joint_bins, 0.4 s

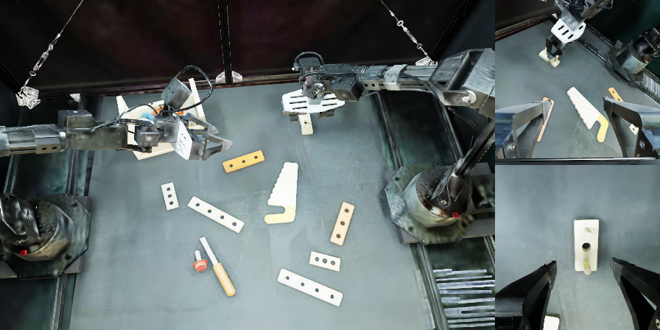R joints -41 9 28 -9 45 54, 259 -202 57, 18 2 -98, 3 -100 -1, 57. L joints 22 -7 40 57 -10 -82, 138 27 197, 19 -87 -45, -80 -40 44, 61. Camera -261 -4 898, 42 -3 -91, -8 -100 -1

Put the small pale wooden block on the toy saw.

128 133 130 126 122 131 245 128 128 128 128 128 128 255
